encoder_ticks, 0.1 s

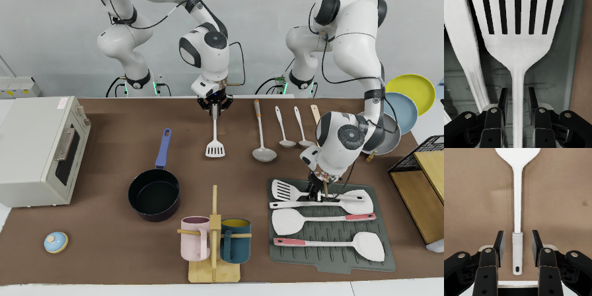R joints 46 -3 1 -132 3 126 47, 322 -38 97, -6 -1 -100, -1 -100 1, 34. L joints -5 28 -10 -99 5 128 85, 657 298 23, 0 -1 -100, -99 16 0, 26. Camera 1056 -53 883, -58 4 -82, 3 100 2
2568,2014,2062,549,2087,3486,2579,34,1988,2368,1930,925,2105,3500,3019,26

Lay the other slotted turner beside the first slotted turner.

2568,2014,2062,549,2087,3486,2579,34,1988,2368,1930,925,2105,3500,3019,24
